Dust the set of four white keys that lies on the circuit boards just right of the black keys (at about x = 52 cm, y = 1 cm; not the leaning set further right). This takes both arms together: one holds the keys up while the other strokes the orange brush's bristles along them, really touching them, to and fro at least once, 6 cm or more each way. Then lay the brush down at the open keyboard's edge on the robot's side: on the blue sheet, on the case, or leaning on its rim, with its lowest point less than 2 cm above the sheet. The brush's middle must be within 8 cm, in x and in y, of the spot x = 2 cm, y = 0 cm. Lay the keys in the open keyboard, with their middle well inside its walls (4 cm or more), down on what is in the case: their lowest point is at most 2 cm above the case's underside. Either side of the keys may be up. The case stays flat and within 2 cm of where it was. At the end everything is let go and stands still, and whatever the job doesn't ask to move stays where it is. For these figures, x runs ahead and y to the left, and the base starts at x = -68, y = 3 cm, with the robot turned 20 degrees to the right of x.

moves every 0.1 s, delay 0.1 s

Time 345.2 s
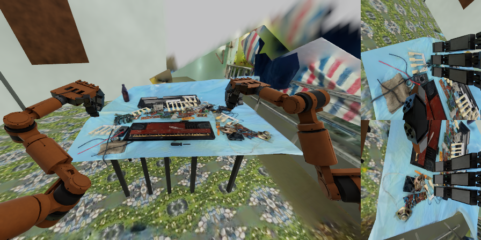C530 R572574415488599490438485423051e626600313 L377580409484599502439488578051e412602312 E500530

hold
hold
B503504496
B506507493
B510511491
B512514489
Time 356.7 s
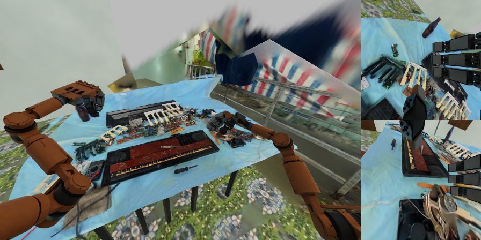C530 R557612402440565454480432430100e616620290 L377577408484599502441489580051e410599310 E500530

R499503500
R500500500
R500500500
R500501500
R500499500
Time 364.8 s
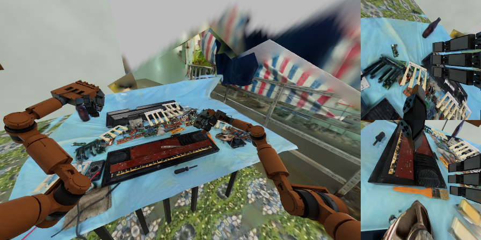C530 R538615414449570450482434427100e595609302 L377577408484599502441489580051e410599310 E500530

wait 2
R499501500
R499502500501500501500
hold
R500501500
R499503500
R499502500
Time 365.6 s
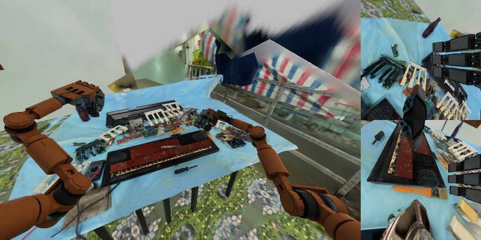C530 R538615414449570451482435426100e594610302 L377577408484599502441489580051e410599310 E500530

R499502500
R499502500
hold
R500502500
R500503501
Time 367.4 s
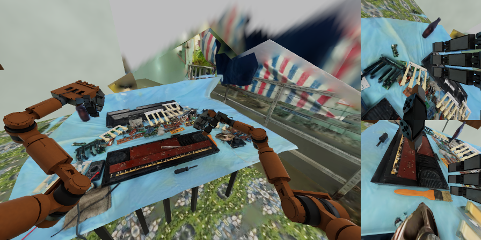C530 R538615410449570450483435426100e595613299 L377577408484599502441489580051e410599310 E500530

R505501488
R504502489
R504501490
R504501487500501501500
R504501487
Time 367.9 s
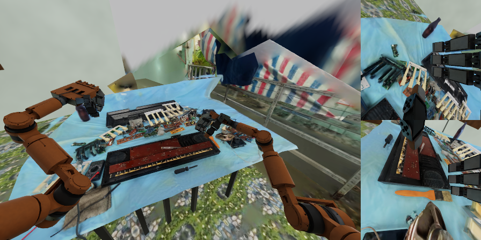C530 R540615404448570450483435426100e597618295 L377577408484599502441489580051e410599310 E500530

R505499488498501502500
R506498488497502504500
R507498488497502505500
R506499491497502504500
R506498491497502504500
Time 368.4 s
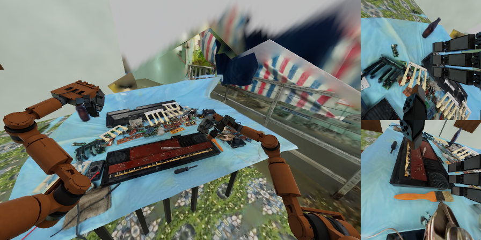C530 R543614398442564449486431429100e598623289 L377577408484599502441489580051e410599310 E500530

R507497489497503505500
R507497489497503506500
R507498489497503505500
R507499488498503504500
R507499488499502503500
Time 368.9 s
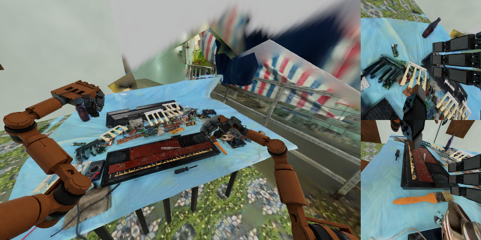C530 R546612392434555449489426434100e599627284 L377577408484599502441489580051e410599310 E500530

R506499488498501502500
R507499487498501502500
R505500491
R505501491
R505501488
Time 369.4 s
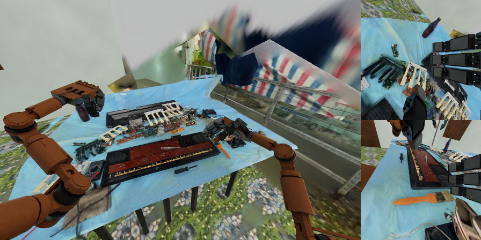C530 R549611387431552450491424435100e600630279 L377577408484599502441489580051e410599310 E500530

R505501486
R505501486
R504502489
R504501490
R505500488
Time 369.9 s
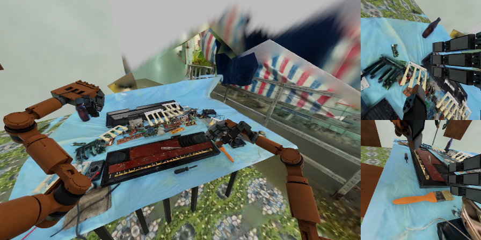C530 R552612380431552450490424436100e601633274 L377577408484599502441489580051e410599310 E500530

R506501487
R505501486
R504501489
R504501490
R505500488
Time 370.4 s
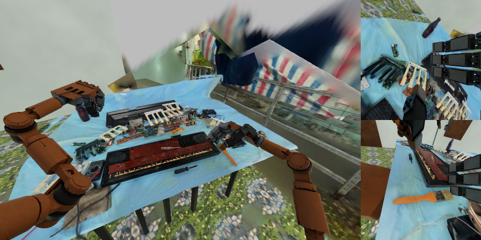C530 R554612374431552450490424435100e603634269 L377577408484599502441489580051e410599310 E500530

R506500486
R505501487
R504501489
R504501489
R505500488
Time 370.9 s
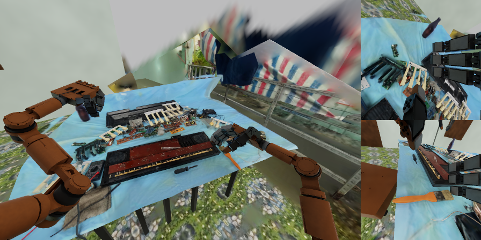C530 R557612367431552450490424435100e605636264 L377577408484599502441489580051e410599310 E500530

R505500487
R505501487
R504501489
R502491497500503497500
R500482504500506493500
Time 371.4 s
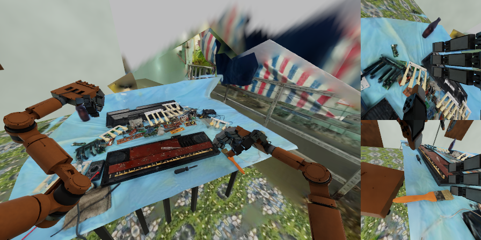C530 R559611362431552450489424436100e606638261 L377577408484599502441489580051e410599310 E500530

R501486505501509489494
R503494503502511486494
R503497502502512486500
R502497503501512486500
R502496503501511486493
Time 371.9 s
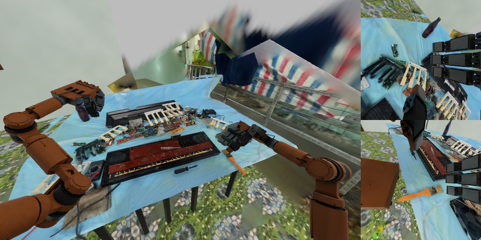C530 R560606364436567463462430439094e603636265 L377577408484599502441489580051e410599310 E500530

R502496503501511486493
R502497503501511486500
R502495503501512486495
R502496502501512487493
R502495502501511486500
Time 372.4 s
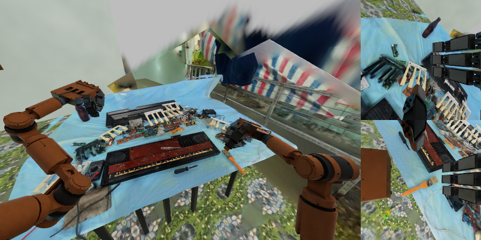C530 R561605365449583477434445449081e594633272 L377577408484599502441489580051e410599310 E500530

R502495503501511486500
R502495503501512486500e476493508
R503495502501512487492e479493507
R501495502502511487492
R502496502502511486500
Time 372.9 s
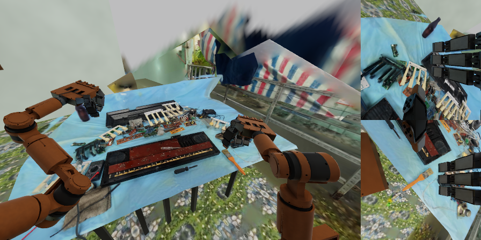C530 R562602366468594487413465465071e583629278 L377577408484599502441489580051e410599310 E500530

R502496502501512486500
R501495503501512486494
R502494503501511486493e496489517
R502495502501511486500e499487520
R503495502502512486495
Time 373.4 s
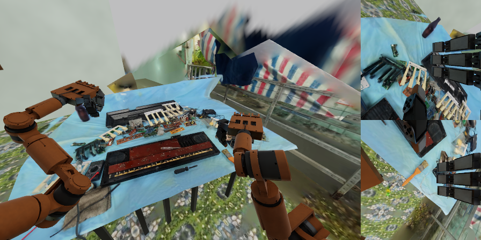C530 R562600368491599493402490483064e577625283 L377577408484599502441489580051e410599310 E500530

R502495502501512486493
R501495502501511487500
R501496501501506492500e499491511
R500498500e504496508
hold
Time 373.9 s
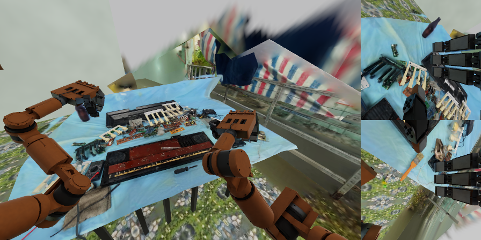C530 R563598368510599494400510499056e574620288 L377577408484599502441489580051e410599310 E500530

hold
hold
R500506501501499500500
R499512503501499499500
R499515503501499498500
R499514502502498498500
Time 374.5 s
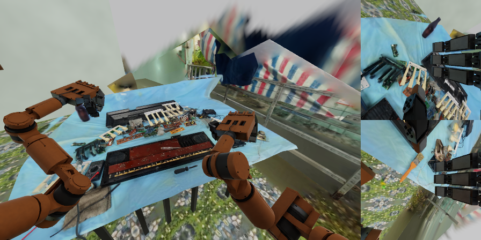C530 R563601369510599496401510498055e576621288 L377577408484599502441489580051e410599310 E500530

R499514502501498498500e514505500
R499514502501498497500e514504502
R500510502
R500509502501499498500
R499513502501498498500
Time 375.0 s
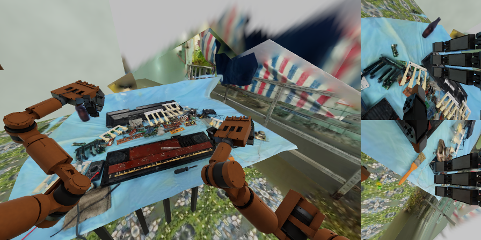C530 R562607370514599499401514496055e581624287 L377577408484599502441489580051e410599310 E500530

R498514502
R499515502501498498500
R499514502502498498500e511504499
R499515502502498498500e511503500
R500510501
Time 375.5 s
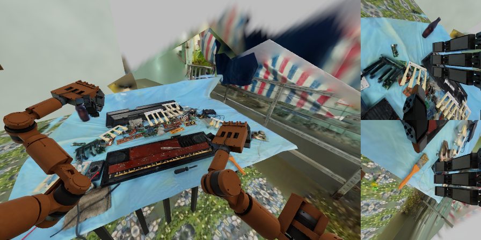C530 R561616371517598503402517492055e586627284 L377577408484599502441489580051e410599310 E500530

R500509501
R499512502500499499500
R499514502501499498500
R499515502
R499515501501499498500
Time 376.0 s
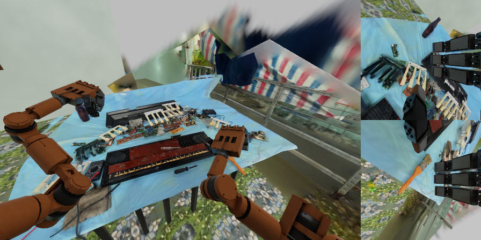C530 R560622372519598504402519491055e588628283 L377577408484599502441489580051e410599310 E500530

R499509501
R500508501
R499512501
R499514501
R499513501
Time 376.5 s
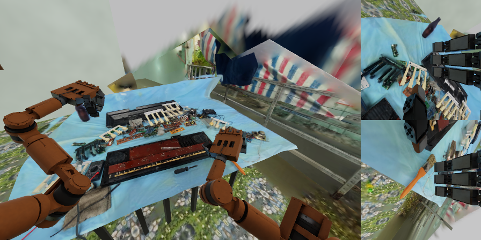C530 R560628373520598505403520491055e589630281 L377577408484599502441489580051e410599310 E500530

R498508505e494503494
R497504508e492501497
R497502509
R496500510
R496500511
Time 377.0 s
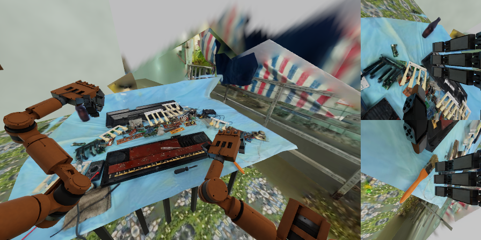C530 R560630376521598505403522491055e587630281 L377577408484599502441489580051e410599310 E500530

R495501511
R496500510
R496499509
R500498501
R504495492
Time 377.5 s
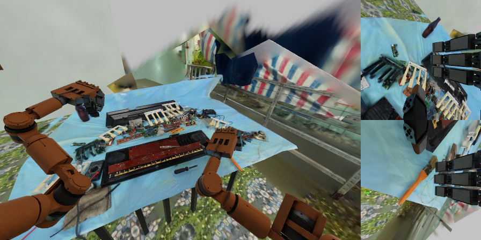C530 R558630381521598504403522491055e585628283 L377577408484599502441489580051e410599310 E500530

R506495490
R509496493499501502500
R510497495498502503500
R510497496498502503500
R508498497498501502500
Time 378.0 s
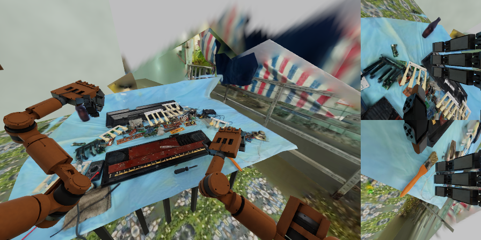C530 R561627377518598503402518492055e587629282 L377577408484599502441489580051e410599310 E500530

R508498498498501502500
R507498498
R504499498499501501500
R504499499499501502500
R505499499
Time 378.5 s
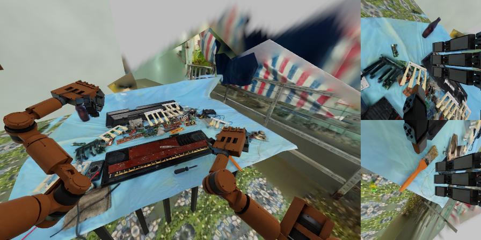C530 R565626376515599500401515493055e588629282 L377577408484599502441489580051e410599310 E500530

R505499498499501501500
R504499498
R504499499499501501500
R504499499
R503499499499500501500
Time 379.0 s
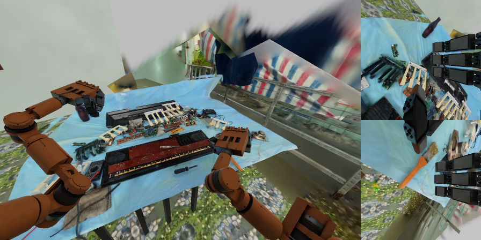C530 R567626376513599498401513494055e589629282 L377577408484599502441489580051e410599310 E500530

R503499499
R503499499500501501500
R502500499
R502500500
R502499500499500501500
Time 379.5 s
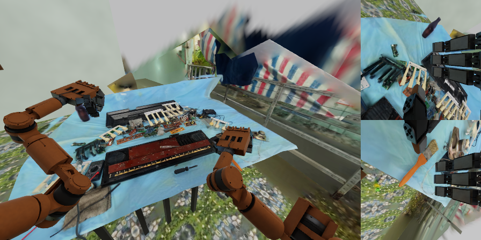C530 R568625375512599497401512495055e590629282 L377577408484599502441489580051e410599310 E500530

R502499499
R502500499
R503500499500501501500
R502500500
R502499500
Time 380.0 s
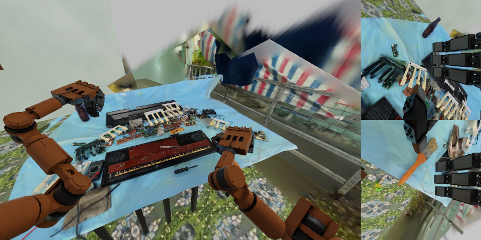C530 R570625375510599496401510496055e590629282 L377577408484599502441489580051e410599310 E500530

R502499499499500501500
R502499499
hold
hold
hold
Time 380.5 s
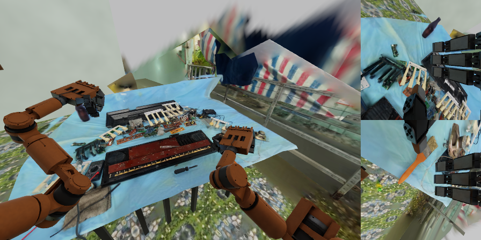C530 R570624375509599496401509496055e589629281 L377577408484599502441489580051e410599310 E500530

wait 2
R499504506e491502494
R496513515500501500500e474506482
R496517515e470506480
R496511506e484503489
R499503501
hold
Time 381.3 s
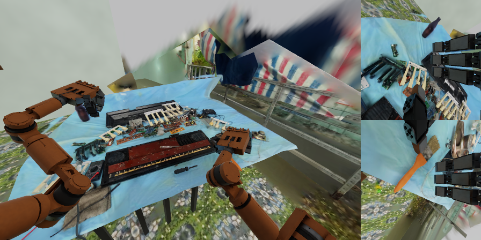C530 R570630379509599495400509497055e583631276 L377577408484599502441489580051e410599310 E500530

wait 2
R500501501500500499500
R499501501
R498501501
hold
R499501500
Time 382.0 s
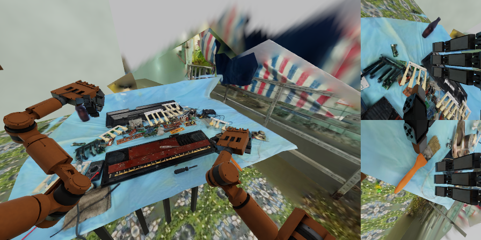C530 R570630379510599495401510497055e582631276 L377577408484599502441489580051e410599310 E500530

R499502501e504498507
R498502501e505497508
R499501501
R500502500
R500503500
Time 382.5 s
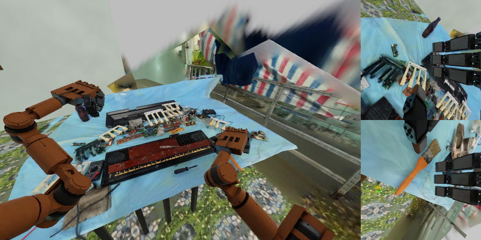C530 R568630380510599495400509497055e583630278 L377577408484599502441489580051e410599310 E500530

R500503500
R500503500
R500503500
R500503500e504498505
R500503500e505498506
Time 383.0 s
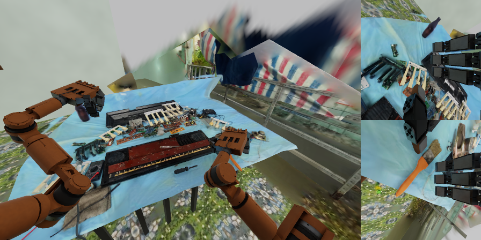C530 R568631380509599496400509497055e583630278 L377577408484599502441489580051e410599310 E500530

R500500500
R500500500
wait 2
R500502500500500500491
R500503500500500500491
R500503500500500500494
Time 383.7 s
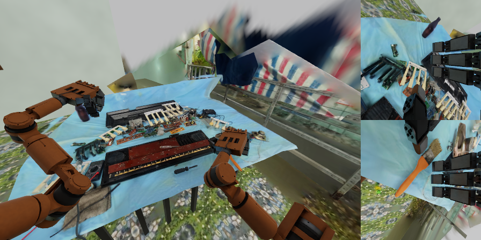C530 R568632380510599496401509497046e585630279 L377577408484599502441489580051e410599310 E500530

R500502500500500500491
R500502500500500500493
R500503500500500500492
R500503500
hold
